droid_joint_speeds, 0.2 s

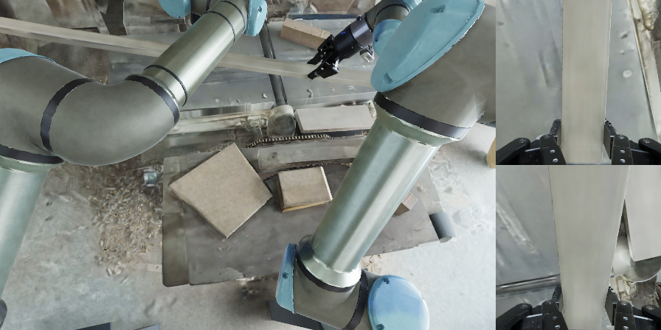R joints 60 -56 89 -116 -61 -105, 677 -397 111, 15 48 -86, -96 29 0, 48. L joints 54 -31 39 -97 -87 -109, 776 -67 110, 1 6 -100, -96 27 0, 48. Camera 66 1 799, 41 -17 -90, -19 -98 10

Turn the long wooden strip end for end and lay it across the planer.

[-0.03, 0.14, -0.18, 0.12, -0.02, -0.16, 0.91, -0.04, 0.04, 0.00, -0.04, 0.00, -0.16, 0.91]
